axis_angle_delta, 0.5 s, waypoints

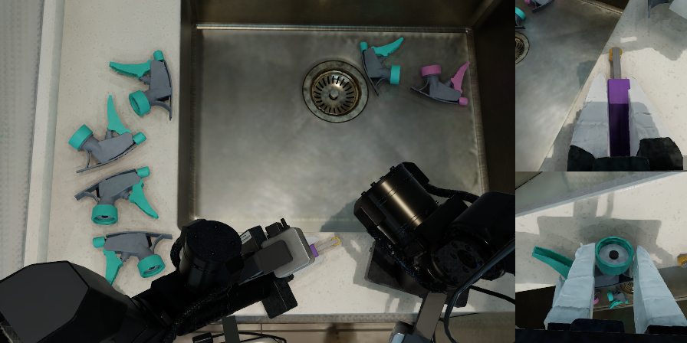R 199 -248 243, 1 0 -100, 46 89 1, 31. L 245 -153 219, 22 -86 -46, -97 -24 0, 16. Camera 149 -25 1063, 24 -10 -97, -19 -98 5

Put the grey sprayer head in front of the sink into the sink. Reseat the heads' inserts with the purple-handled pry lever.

right position: 1.6 2.4 4.0; rotation: 0.66 0.25 -0.71 34.6; gripper: 1.6
left gripper: 0.2
